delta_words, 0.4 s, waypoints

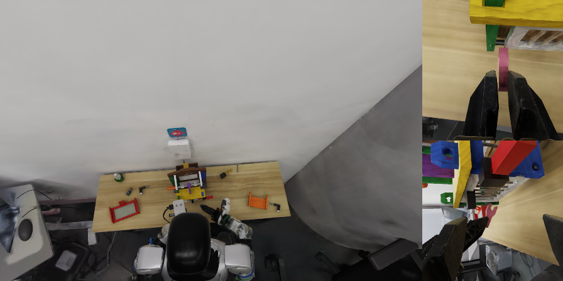R -11 1109 169, -80 33 51, 37 93 -2, 64. L -114 1116 167, -9 83 56, 99 0 16, 8. Camera 1205, 2 90 43, 100 -2 0

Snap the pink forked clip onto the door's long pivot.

R right 0 tipaway 0 open 1 L left 3 away 2 tipaway 0 close 8
